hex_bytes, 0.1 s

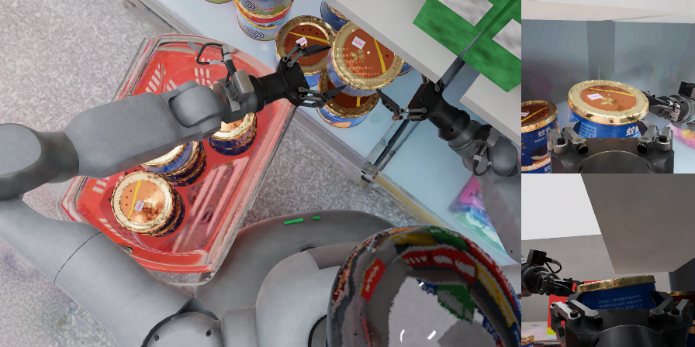R 247 1053 372, -77 -38 51, 55 1 84, 95. L 147 1049 375, 88 27 38, 39 0 -92, 80. Camera 1327, 0 99 16, 100 0 0

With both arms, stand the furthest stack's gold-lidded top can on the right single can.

81389378C7D27E87E80F28107FB8C37BF83080F336
